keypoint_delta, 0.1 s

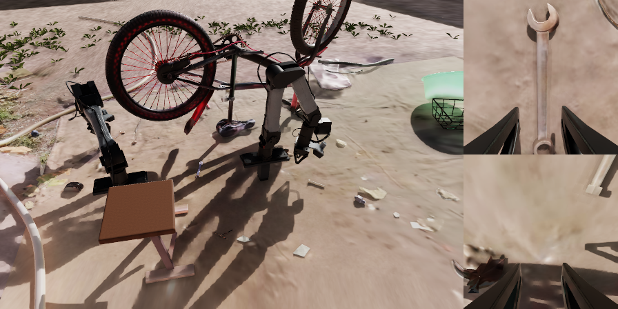R 311 871 1127, -11 99 3, -24 0 -97, 43. L -688 909 1377, 16 94 31, 91 -2 -40, 45. Camera 951, 0 60 80, 100 0 0

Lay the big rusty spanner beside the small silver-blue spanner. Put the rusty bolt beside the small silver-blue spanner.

R523506467515502491506500503 L500500500500500501500500501
